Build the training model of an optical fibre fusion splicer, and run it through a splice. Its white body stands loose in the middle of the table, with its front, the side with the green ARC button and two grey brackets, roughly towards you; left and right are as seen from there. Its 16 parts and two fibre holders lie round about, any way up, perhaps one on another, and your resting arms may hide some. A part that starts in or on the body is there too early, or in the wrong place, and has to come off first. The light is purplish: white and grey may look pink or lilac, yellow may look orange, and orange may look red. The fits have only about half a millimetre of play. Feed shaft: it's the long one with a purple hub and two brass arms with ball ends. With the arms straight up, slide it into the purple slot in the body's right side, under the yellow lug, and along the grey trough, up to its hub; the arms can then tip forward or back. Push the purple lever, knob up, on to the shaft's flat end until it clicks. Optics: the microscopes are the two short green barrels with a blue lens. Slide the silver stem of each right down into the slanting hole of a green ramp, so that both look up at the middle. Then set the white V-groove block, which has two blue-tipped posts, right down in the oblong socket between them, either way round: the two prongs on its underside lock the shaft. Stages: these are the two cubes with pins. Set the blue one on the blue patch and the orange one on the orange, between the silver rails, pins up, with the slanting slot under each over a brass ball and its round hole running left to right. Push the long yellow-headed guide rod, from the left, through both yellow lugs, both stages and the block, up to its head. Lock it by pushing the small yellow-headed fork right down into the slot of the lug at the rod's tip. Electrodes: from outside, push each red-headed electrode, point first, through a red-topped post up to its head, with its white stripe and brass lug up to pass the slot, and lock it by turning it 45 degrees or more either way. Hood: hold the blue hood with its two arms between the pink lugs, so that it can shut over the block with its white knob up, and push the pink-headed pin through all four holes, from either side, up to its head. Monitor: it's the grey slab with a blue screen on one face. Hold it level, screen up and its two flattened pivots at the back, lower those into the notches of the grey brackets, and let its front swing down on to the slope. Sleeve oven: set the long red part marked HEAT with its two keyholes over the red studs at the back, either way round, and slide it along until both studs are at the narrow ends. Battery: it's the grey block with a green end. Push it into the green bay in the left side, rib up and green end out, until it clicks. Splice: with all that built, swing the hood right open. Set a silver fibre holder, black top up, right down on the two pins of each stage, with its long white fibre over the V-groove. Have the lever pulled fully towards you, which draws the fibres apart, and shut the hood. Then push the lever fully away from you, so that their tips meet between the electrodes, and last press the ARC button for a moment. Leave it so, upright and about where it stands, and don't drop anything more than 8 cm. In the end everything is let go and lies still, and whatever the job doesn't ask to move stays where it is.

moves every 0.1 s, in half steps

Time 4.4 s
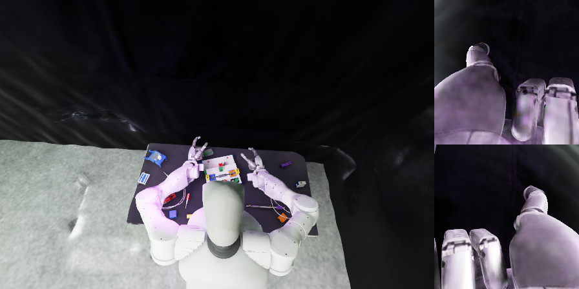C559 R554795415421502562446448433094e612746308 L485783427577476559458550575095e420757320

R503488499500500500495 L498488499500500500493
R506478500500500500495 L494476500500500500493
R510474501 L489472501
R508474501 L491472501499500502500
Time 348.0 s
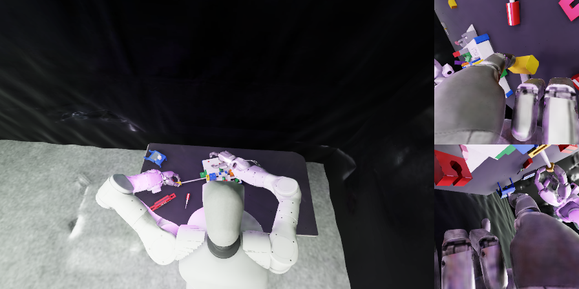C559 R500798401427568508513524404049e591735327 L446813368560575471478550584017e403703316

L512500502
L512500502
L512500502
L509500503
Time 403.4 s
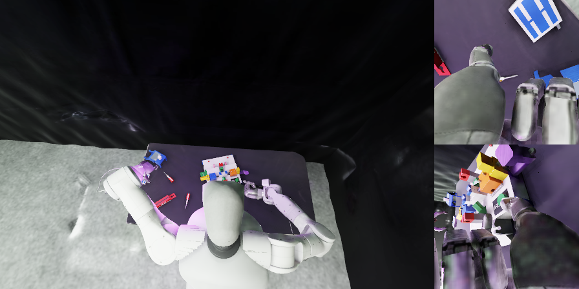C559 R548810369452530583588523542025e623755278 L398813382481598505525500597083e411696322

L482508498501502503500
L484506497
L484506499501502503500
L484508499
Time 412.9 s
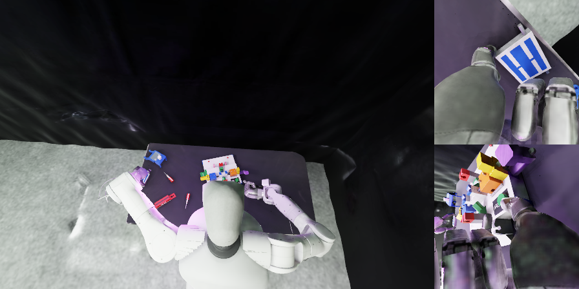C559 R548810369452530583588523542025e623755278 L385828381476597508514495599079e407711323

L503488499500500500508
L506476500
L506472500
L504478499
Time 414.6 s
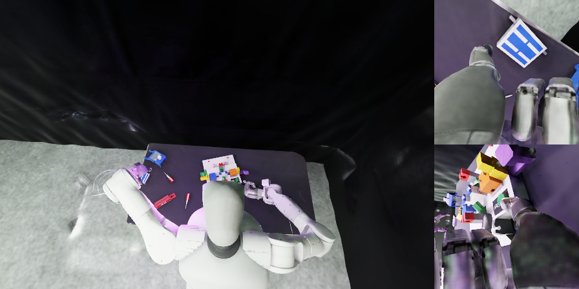C559 R548810369452530583588523542025e623755278 L386817381476597508536502593083e407704322

L495500502490528503500
L497502501495516502500
hold
hold
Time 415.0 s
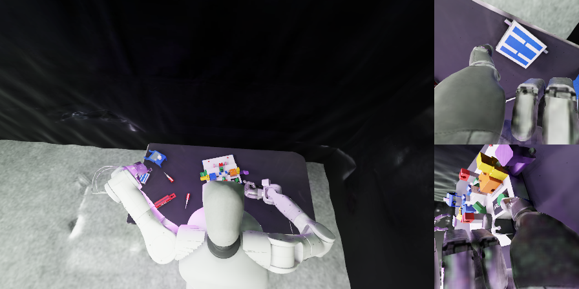C559 R548810369452530583588523542025e623755278 L385818382475597507545505589083e408706322

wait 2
L497510503
L494522504
L493528502501500498500
L493528502
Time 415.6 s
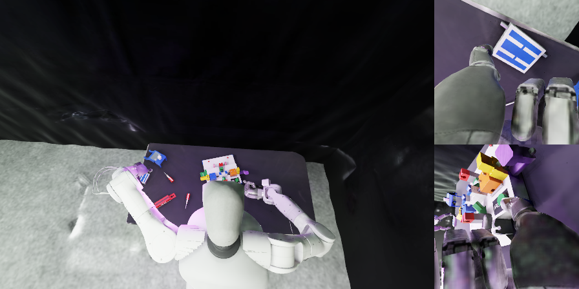C559 R548810369452530583588523542025e623755278 L384822383476597508546504589083e407711323

L496516501
L496516501e490520492
L493522502e490526492
L492522497
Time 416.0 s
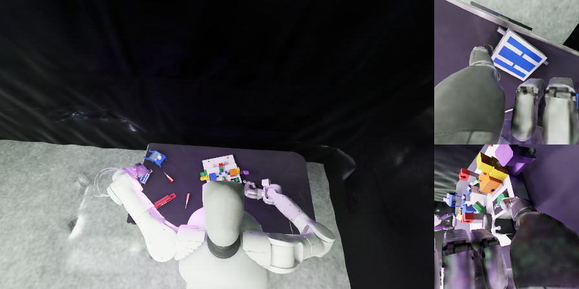C559 R548810369452530583588523542025e623755278 L383826383476597508546504589083e406715323

L496518499
L498516499
L498508499499500497478
L500502500499500497478
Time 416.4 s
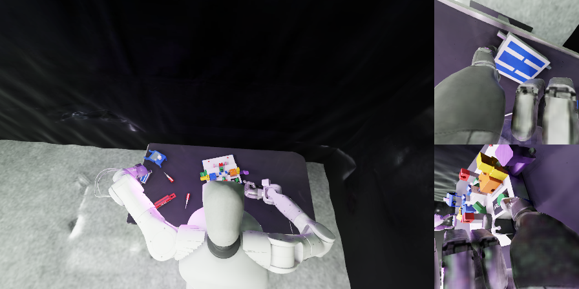C559 R548810369452530583588523542025e623755278 L383828384477597508546504589072e406718323

L499502497500500500493
hold
hold
hold
L501488498499500502506
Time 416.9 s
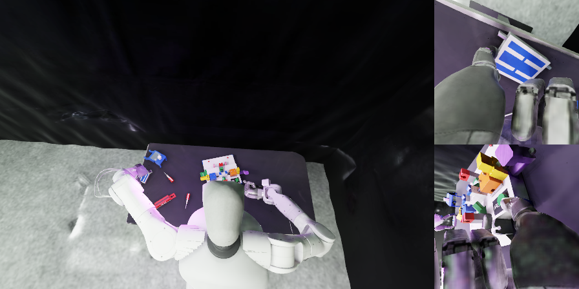C559 R548810369452530583588523542025e623755278 L382828384477597508546503589071e406718323

L501476498
L499472502
L499474502
L500472500e487478483
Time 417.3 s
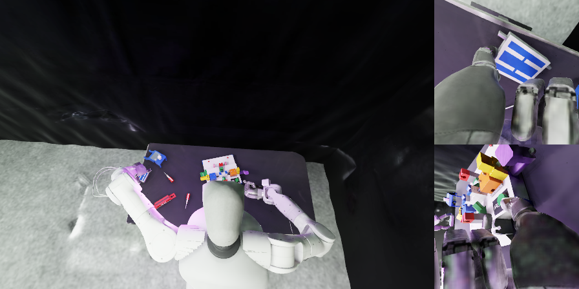C559 R548810369452530583588523542025e623755278 L383822383476597508546504589071e406713322

L498472499e487478483
L498484499
hold
hold
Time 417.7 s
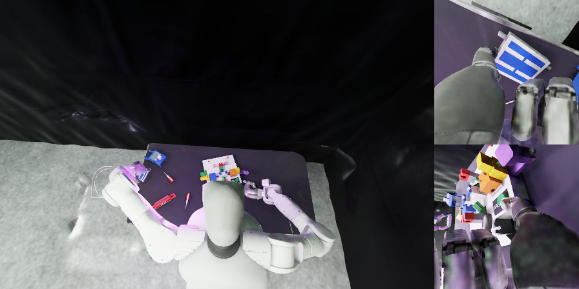C559 R548810369452530583588523542025e623755278 L383820383476597508546504589071e404710320

hold
R499500502503498497500 L509498492
R499498502504496493500 L519496487498504499500
R502498501504494493500 L523494487
R502498501504494493500 L523492487501504498500
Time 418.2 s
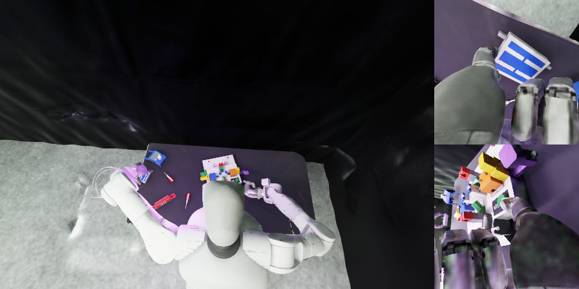C559 R548810369451530582587518545025e624755279 L386819381476597507547505588071e404707319

R502498501503496492500 L522492486503506499500
R502498501503496492500 L521492488
R502498501504494493500 L523492489500504500500
R500498500504494493500 L521492488500506500500
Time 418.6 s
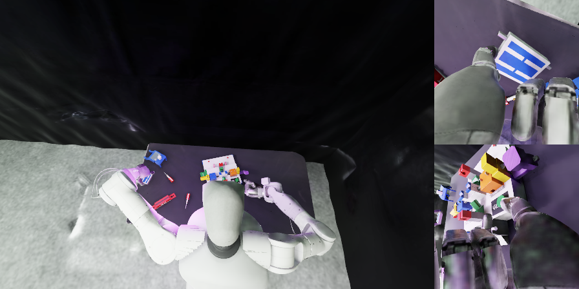C559 R549809369450530581586512549025e624754280 L391817377477597509551504586071e405703319

R500498500504496493500e505486510 L521492488
R502498501504496493500e506484513 L523492489500504500500
R503496503504494493500 L523492487500506500500e496486488
R501498503504494493500 L522494486500506500500e494486487
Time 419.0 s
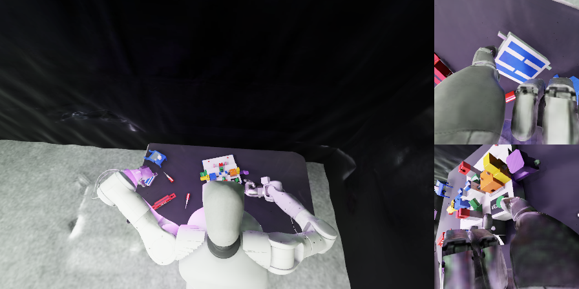C559 R549809370448530580585505553025e625751281 L396816374477597510554504584071e405699317

R502498501504496493500 L522494486
R500498500504496493500 L522492486500504500500
R500498500503494492500 L521492488500506500500
R502498501503494492500e504484512 L520494490
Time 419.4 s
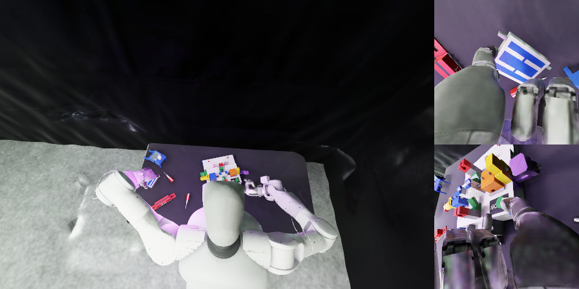C559 R549808370447531579583500556025e625751282 L400815371478597510557504582071e406696316

R502498501504496493500e504482512 L523494489500504500500
R501494503504496493500 L523494487500506500500
R501496503504494493500 L523492489502506501500
R501498503504494493500 L523492489
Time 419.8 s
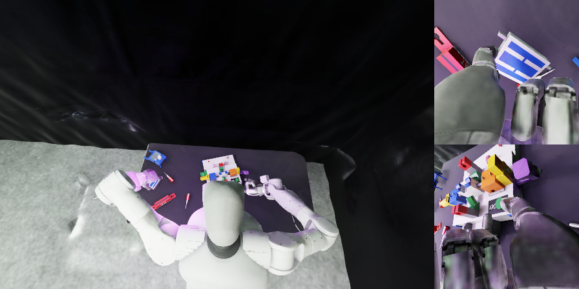C559 R550808370446531578580493559025e626748284 L406813368478597511560504580071e407693316

R502498501504496493500 L523494489500504500500e499488491
R500498500504494493500 L523494489500506500500e499490491
R502498501504494493500 L523494487500506500500
R502498501504496493500e504482512 L521494488
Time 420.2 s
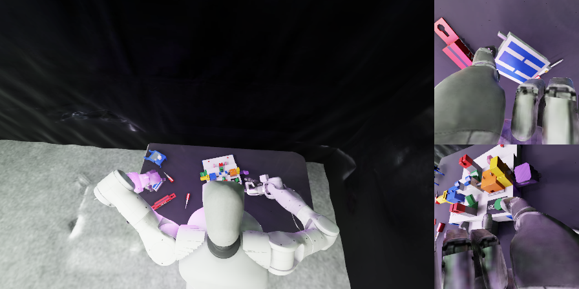C559 R550807370444531577578488561025e626747284 L410812366479597512563504578071e407691315

R500498500503496492500e504480512 L522494491500504500500
R502494505504496493500 L524494491500506500500
R502498501504494493500 L524494491500506500500
R500498500504494493500 L525494489500506500500
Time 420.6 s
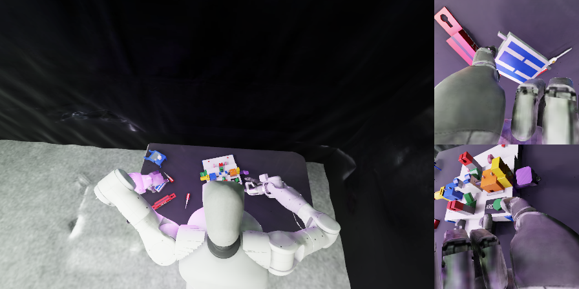C559 R550807371443532576574481564025e627744286 L416811363479597513566504575071e409688315

R500498500504494493500 L523494489
R502498501504494493500 L522494491500504500500
R502498501503496492500e502480511 L524496491500506500500
R500498500502496494500e504478514 L522496491500506500500
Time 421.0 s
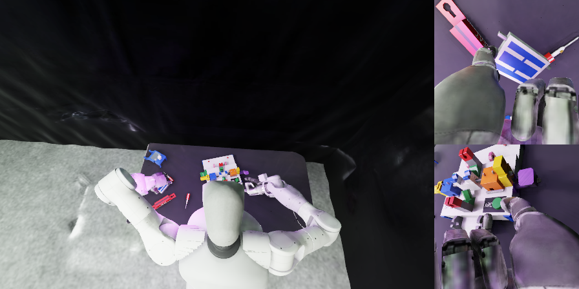C559 R550807370442534574571476566025e627742288 L420810361480597513568504573071e410686315

R501496503504496493500 L524496491500506500500
R501496503504494493500 L526496492e520490511
R502498501504494493500 L526494492502504501500e521488512
R502498501504496493500 L524496491500506500500
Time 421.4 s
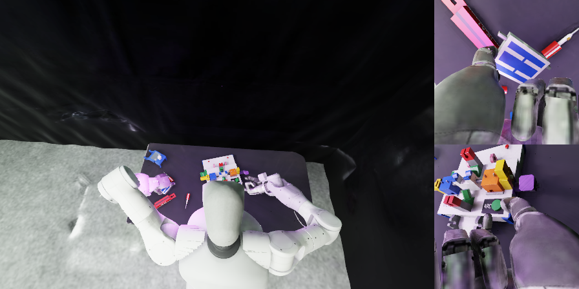C559 R551806371441534573567470568025e627740289 L427809359480597515571504570071e414684317

R502498501504496493500 L523496493500506500500
R502498501504494493500e501482511 L526496492500506500500
R500498500504494493500e502480513 L526496492500506500500
R501494504504496493500 L523496493
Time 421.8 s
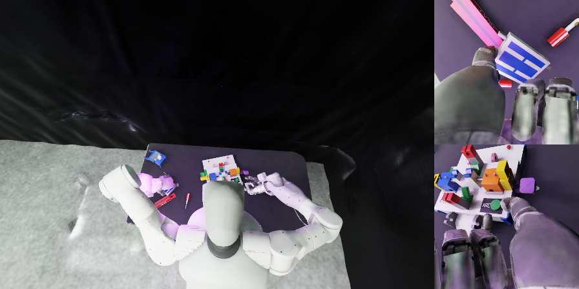C559 R551805371440535572562464569025e627738291 L432808357481597515574504567071e416683317

R501498503504496493500 L523496493500504500500
R502498501504494493500 L525496494500506500500e521492512
R502498501504494493500 L525496494500506500500e523492512
R500498500504496493500 L526496492500506500500
